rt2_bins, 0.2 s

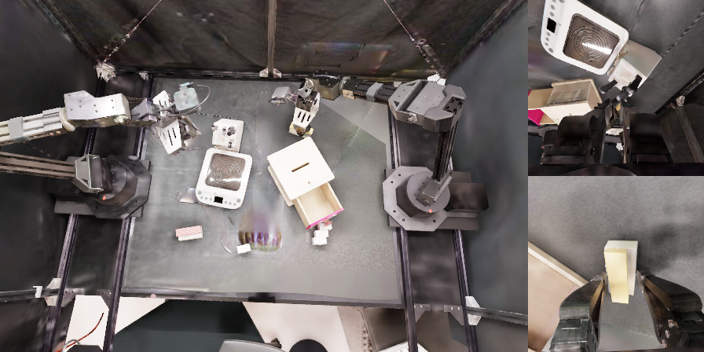R 222 -116 21, -21 7 -98, 92 -33 -22, 38. L 104 189 238, 18 -47 -86, 94 34 1, 8. Camera -236 -2 996, 28 1 -96, 4 -100 0

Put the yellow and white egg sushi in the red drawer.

0 127 128 147 127 129 128 172 128 128 128 128 128 128 226
